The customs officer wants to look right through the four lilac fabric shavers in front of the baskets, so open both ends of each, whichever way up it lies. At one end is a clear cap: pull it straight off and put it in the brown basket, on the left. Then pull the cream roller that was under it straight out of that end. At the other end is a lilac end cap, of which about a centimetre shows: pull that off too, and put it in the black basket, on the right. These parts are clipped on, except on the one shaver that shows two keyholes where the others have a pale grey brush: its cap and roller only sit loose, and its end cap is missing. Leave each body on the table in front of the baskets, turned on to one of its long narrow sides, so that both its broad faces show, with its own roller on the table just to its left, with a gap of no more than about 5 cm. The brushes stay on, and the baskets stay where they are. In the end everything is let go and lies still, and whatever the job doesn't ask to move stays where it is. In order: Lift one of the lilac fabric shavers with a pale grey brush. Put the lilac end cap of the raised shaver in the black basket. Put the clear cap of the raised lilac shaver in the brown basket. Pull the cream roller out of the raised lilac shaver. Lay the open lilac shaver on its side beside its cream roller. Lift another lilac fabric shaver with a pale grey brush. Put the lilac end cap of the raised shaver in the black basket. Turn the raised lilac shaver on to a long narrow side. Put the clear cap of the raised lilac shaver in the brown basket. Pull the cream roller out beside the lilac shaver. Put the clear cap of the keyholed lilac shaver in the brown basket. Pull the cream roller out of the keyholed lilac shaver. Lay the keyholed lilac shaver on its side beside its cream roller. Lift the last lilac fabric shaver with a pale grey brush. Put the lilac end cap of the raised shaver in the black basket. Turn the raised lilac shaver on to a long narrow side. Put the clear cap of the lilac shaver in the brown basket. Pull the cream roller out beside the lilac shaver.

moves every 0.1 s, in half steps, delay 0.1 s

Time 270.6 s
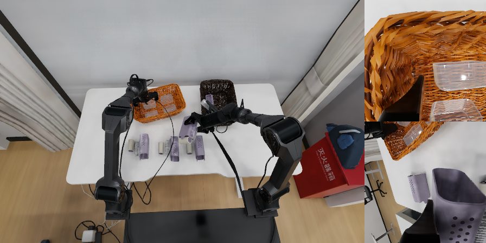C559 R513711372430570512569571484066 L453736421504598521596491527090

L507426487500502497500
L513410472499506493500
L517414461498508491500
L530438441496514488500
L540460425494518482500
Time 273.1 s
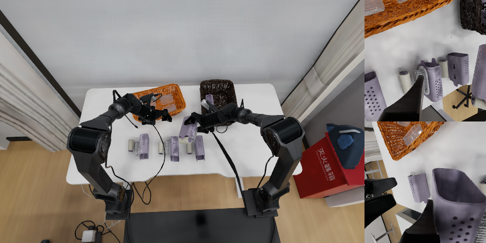C559 R513711372430570512569571484066 L479704372554584512584448487090

L550472412495524478500
L542478431496518482500
L539478436496518482500
L536480439498516484500
L536480439498516484500
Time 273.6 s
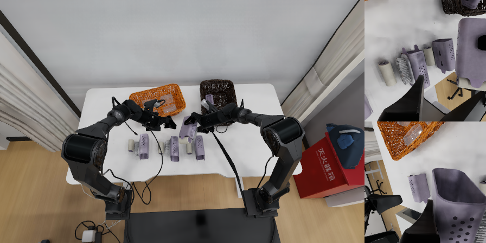C559 R513711372430570512569571484066 L485700362563578507577440479090

L534482443496514485500
L528484452496512488500
L522486457496512488500
L520488461497512490500
L519488462497510490500
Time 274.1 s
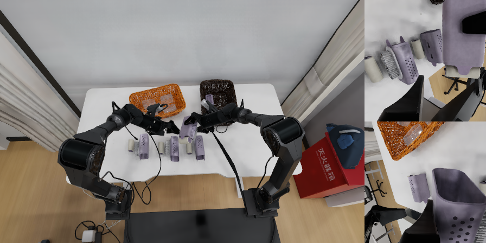C559 R513711372430570512569571484066 L489698355568574503572435475090

L520488464497510490500
L520488464495510491500
L520490464495510491500
L516490469497508492500
L513492474497506492500
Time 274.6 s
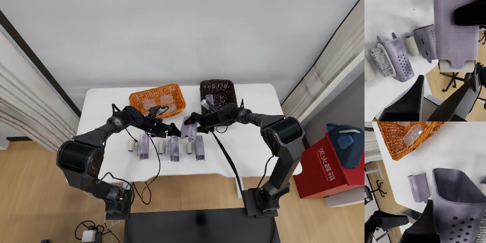C559 R513711372430570512569571484066 L491697352570572501569433473090

L511492479498506494500
L510494480496506495500
L510494480496506495500
L510494480496506495500
L508496484496504495500
